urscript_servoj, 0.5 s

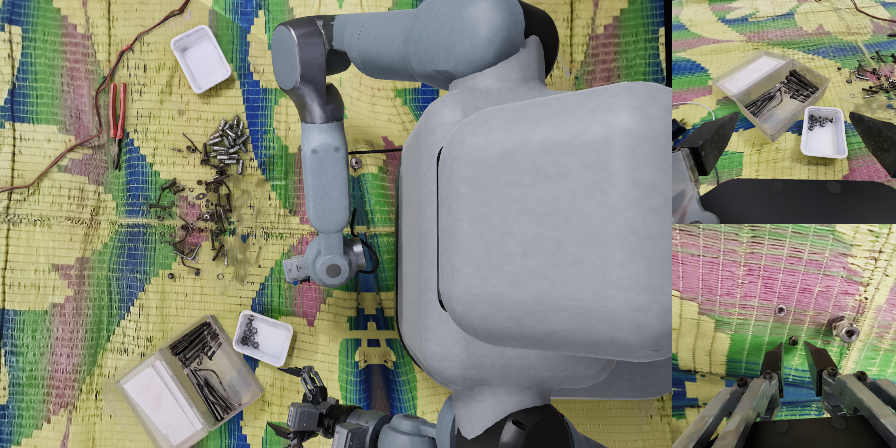R joints -24 74 -77 89 120 -8 66, 183 28 23, 0 0 -100, 22 -98 0, 22. L joints 119 -65 -40 -120 -20 10 4, 292 282 223, 79 -14 -59, -18 -98 -1, 101. Camera 174 20 1358, 0 -6 -100, -100 0 0
servoj([-0.4268, 1.2947, -1.3401, 1.5534, 2.0942, -0.1439, 1.1535]) # right
rq_move(200) # right
servoj([2.0734, -1.1393, -0.6905, -2.0985, -0.3516, 0.1819, 0.0682]) # left
rq_move(0) # left

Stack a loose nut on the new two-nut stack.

servoj([-0.4633, 1.2946, -1.3086, 1.5234, 2.0917, -0.0995, 1.1508]) # right
rq_move(199) # right
